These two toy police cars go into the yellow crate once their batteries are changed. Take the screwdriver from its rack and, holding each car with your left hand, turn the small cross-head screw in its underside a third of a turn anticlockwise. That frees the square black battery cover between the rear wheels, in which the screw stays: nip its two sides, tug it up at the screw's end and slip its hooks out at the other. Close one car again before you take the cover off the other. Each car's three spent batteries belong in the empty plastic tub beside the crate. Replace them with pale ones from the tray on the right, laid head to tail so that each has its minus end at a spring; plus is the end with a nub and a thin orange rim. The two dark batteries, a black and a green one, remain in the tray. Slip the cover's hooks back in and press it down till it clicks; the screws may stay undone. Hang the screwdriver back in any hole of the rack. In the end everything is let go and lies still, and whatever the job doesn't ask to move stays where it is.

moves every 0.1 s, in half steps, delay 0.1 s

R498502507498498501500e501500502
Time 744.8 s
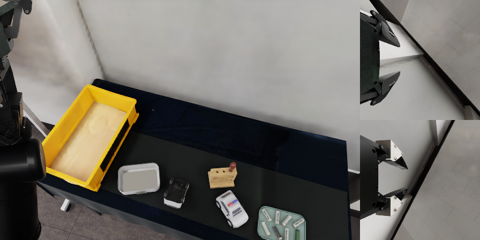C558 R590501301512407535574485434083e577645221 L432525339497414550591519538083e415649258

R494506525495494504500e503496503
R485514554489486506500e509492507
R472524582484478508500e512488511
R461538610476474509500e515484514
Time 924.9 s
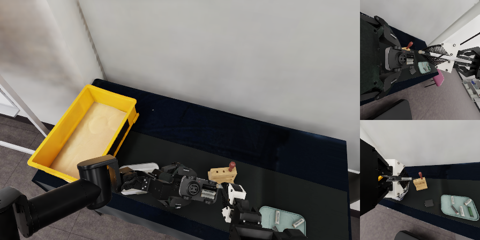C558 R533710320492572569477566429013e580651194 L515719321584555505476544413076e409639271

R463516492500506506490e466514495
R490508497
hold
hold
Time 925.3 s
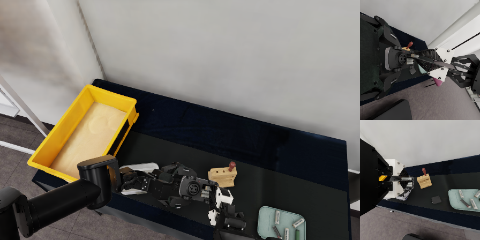C558 R526713319493571570471566430013e572655193 L515719321584555505476544413076e409639271

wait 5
R494508502
R491514505499498496490
R489518506
R493510505
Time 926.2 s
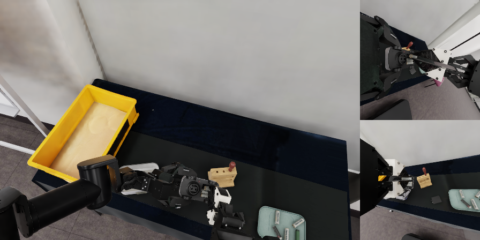C558 R525715319493571570472566430013e571655194 L515719321584555505476544413076e409639271

R497506503
R497506503
R497506503
R499506504
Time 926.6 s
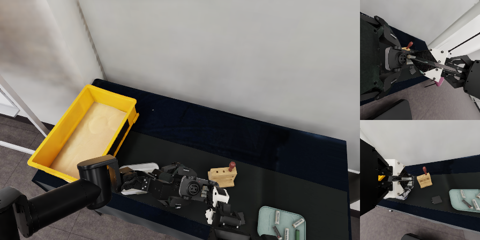C558 R524716320493572569473566430013e570655195 L515719321584555505476544413076e409639271

R499502504
hold
R501498502500500500514
R501498502500500500507
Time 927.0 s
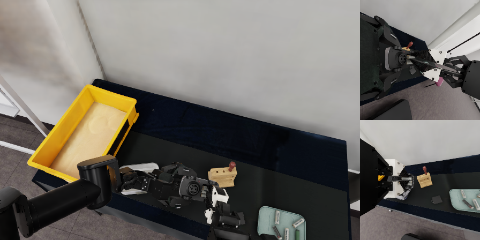C558 R524717320493572569473566430013e570655195 L515719321584555505476544413076e409639271

R501498502500500500506
hold
hold
hold
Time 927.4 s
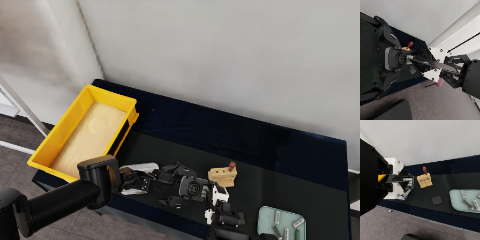C558 R524717321493572569473566430019e570655195 L515719321584555505476544413076e409639271

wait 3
R502490493
R504480488
R506474487500500500538
R505476483500500500538
R505478485502500499531
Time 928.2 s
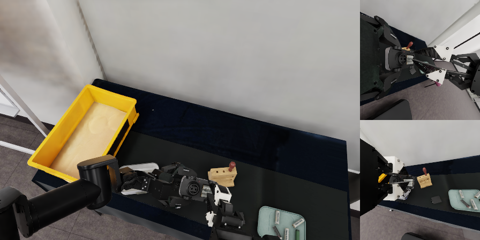C558 R525713319493572569473565429034e572655195 L515719321584555505476544413076e409639271

R503488490500500500515
R500500494500500500506
hold
hold
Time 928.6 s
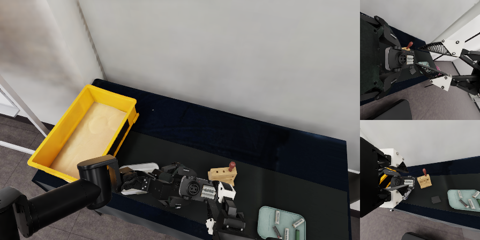C558 R526711318493572569472566430057e573654194 L515719321584555505476544413076e409639271

hold
hold
R507504489495496498500e514494504
R524510466484490497500e546478505
R549512440475482494500e583456507
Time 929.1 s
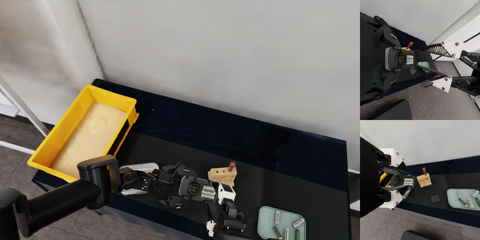C558 R526713315492574566474563427058e576653194 L515719321584555505476544413076e409639271

R572506423469478490500e601440504
R577496424470480487500e592436501
R558488449481488490500e562452501
R531486485494496496500e530476500
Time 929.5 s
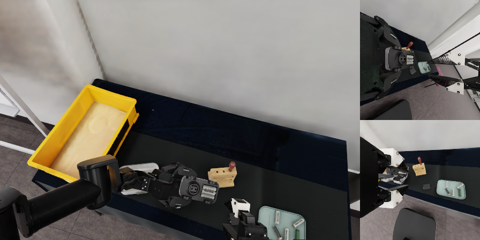C558 R537715299489587548488546412058e591644194 L515719321584555505476544413076e409639271

R508494497
hold
R501498504
R501498504
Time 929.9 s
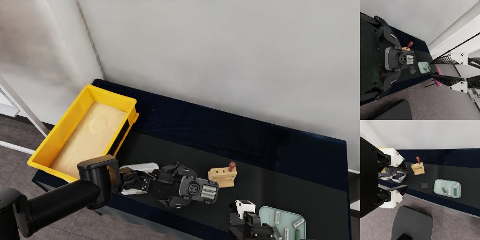C558 R539714298489588546489545411058e594641194 L515719321584555505476544413076e409639271

R501498504
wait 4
R500506500e498500501
R498522501496498499500e496502508
R497544503490494497500e491506522
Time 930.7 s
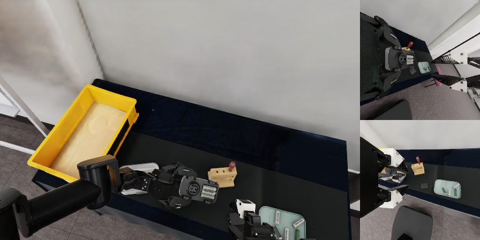C558 R539715298489588545489544411058e593641195 L515719321584555505476544413076e409639271

R495564504485492495500e487508534
R495580504483492493500e482508545
R496588506481490494500e480508552
R501592508478490493500e478504559
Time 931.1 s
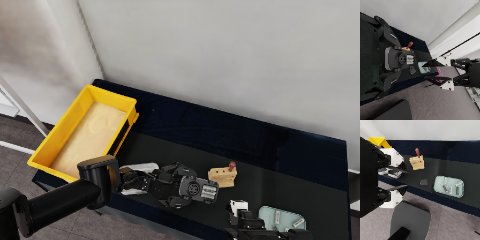C558 R538729298489593535496535406058e591643202 L515719321584555505476544413076e409639271

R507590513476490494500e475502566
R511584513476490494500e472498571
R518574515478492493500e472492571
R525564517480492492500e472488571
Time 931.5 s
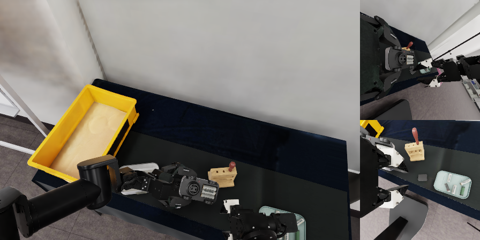C558 R538746299490598518503518402058e586643214 L515719321584555505476544413076e409639271

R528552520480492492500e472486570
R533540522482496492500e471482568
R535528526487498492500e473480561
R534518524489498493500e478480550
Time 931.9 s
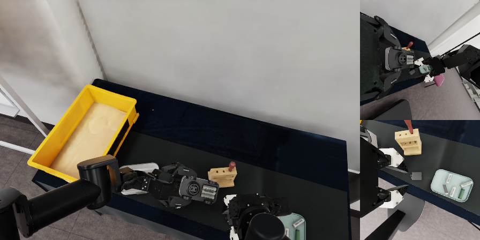C558 R543757301493600504508504400058e580640227 L515719321584555505476544413076e409639271

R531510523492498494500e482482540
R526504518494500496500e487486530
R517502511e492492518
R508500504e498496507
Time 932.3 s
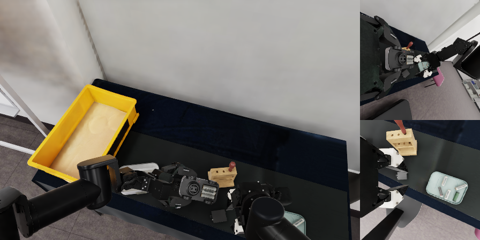C558 R548758305496600498508499400058e577638234 L515719321584555505476544413076e409639271

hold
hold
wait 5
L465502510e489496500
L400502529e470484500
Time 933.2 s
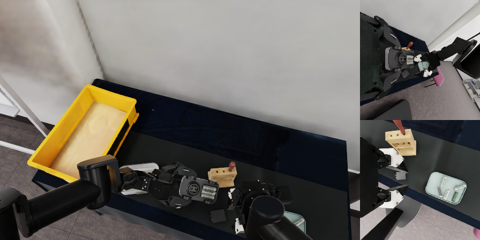C558 R548758305496600498508498400058e577637235 L514718321584554504476544413076e408638271

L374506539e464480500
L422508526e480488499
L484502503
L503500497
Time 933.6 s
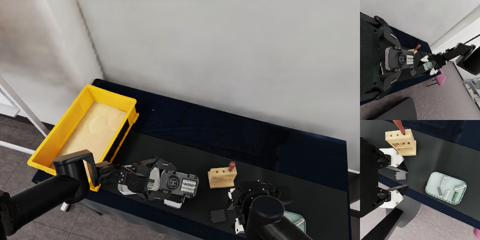C558 R548758305496600498508498400058e577637235 L498719326584555505477544413076e404636271

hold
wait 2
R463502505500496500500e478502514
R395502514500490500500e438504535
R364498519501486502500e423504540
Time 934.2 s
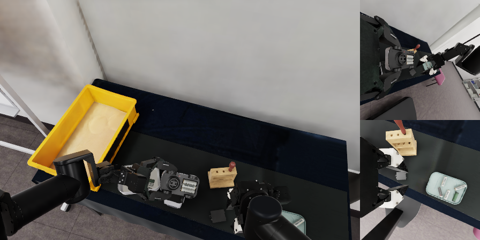C558 R545759305497600498509498400058e575637236 L498718326584555505476544413076e404636271

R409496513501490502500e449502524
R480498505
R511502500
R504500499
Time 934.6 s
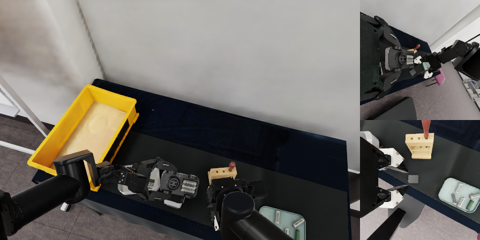C558 R530758307496600498514499401058e566638240 L498718326584555505476544413076e404636271

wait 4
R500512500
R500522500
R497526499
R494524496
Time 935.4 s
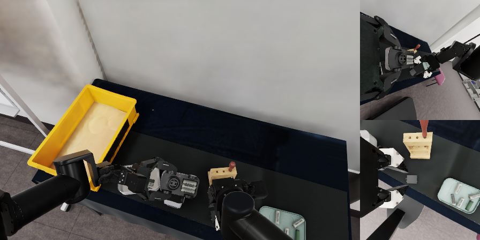C558 R531761308497600498514499401058e565638241 L498719326584555505476544413076e404636271

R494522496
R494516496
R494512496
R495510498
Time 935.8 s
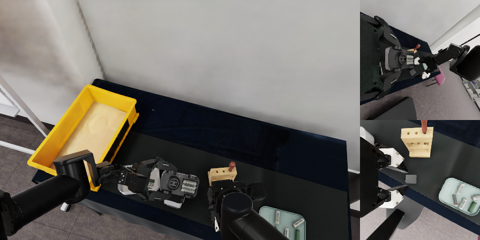C558 R531764307497600498514498401058e562639241 L498719326584555505476544413076e404636271

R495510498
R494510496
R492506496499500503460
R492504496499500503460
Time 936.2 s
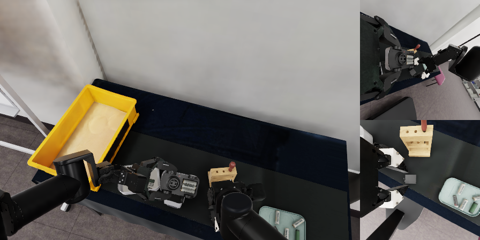C558 R531766307497600498514498401055e561639241 L498719326584555505476544413076e404636271

R496502499500500500460
R496502499500500500460
R496502499500500500460
R497502499500500500460
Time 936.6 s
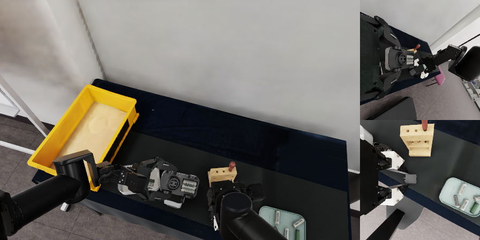C558 R531766307497600498514498401047e561639241 L498719326584555505476544413076e404636271

R497490499
R497478499
R498470501
R502466506
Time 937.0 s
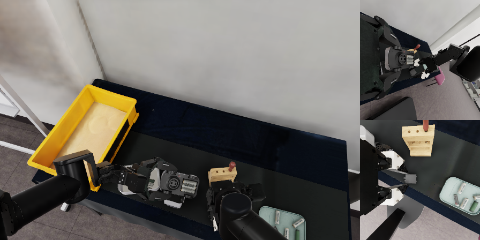C558 R530764306497600497514498401047e562639241 L498719326584555505476544413076e404636271

R500472506
R500486506
R501494504
R501496504
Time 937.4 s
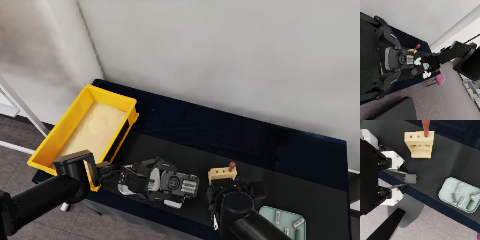C558 R530760307497600497514498401047e565638241 L498719326584555505476544413076e404636271

R501498504
R501498504
R501498502
hold
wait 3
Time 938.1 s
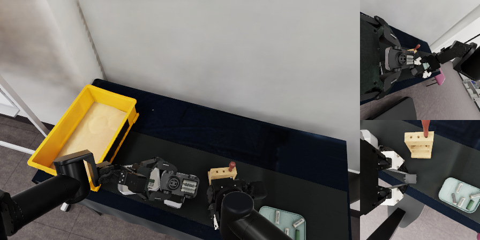C558 R530760307497600498514498401047e566638240 L498719326584555505476544413076e404636271

R494496500501498504490e511502494
R478484499503494516490e529504481
R461466499506488530490e552508462
R461440503513484538490e572508445
R475410513520480539490e583504430
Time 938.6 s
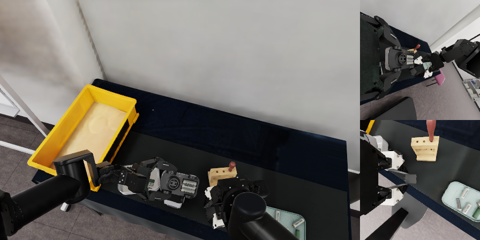C558 R524754308483599501521504402047e572638236 L498719326584555505476544413076e404636271

R496382518527478535490e587498422
R517368519533476527490e584490419
R529374511534476518490e573484425
R532396499527480511490e556484437
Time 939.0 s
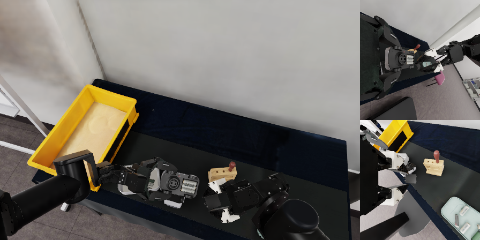C558 R524730312461591515534529410047e588637223 L498719326584555505476544413076e404636271

R523436494517488505490e534488458
R509476495507496502490e515496482
R497498492
R496502495
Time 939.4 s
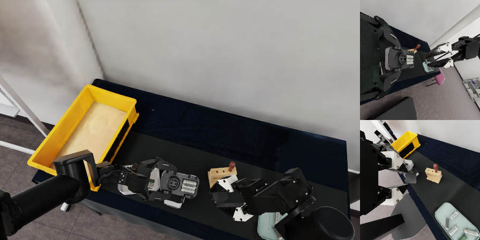C558 R528719313457588521538539417047e595635215 L498719326584555505476544413076e404636271

R496502495
R497502497
R497502497
R497502497
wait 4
R484496502500500506490e494508500
R448488508501506521490e476526492
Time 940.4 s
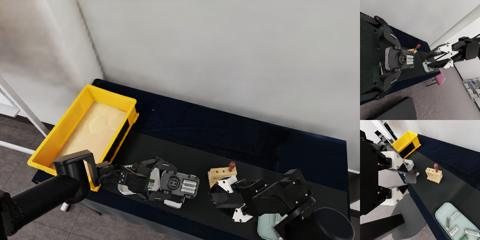C558 R527719312456587521538540417047e594636214 L498719326584555505476544413076e404636271

R410474515501514538490e452550479
R391464516500522553490e431568461
R400460519499530564490e415574445
R433470515496538565490e411570434
